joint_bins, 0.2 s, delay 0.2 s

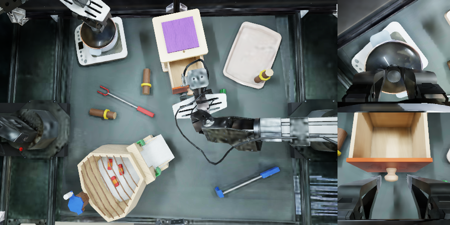R joints 0 17 18 -44 54 105, 115 -51 66, 56 12 -82, 21 -98 0, 41. L joints 57 11 9 0 68 -5, 323 253 118, 0 -2 -100, -49 -87 1, 24. Camera -1 5 702, 9 3 -100, 0 -100 -3

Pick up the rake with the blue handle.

135 118 140 135 121 105 165 128 128 128 128 128 128 0
